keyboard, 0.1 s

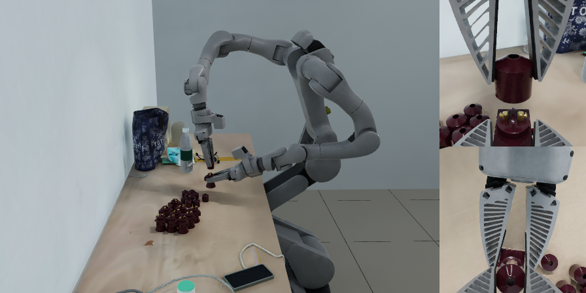R -41 699 1716, 17 98 -5, -29 0 -96, 27. L -35 774 1714, -84 42 35, 39 0 92, 39. Camera 853, 0 34 94, 100 0 0

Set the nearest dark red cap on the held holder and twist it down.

R> d1 f3 x15 L> x19
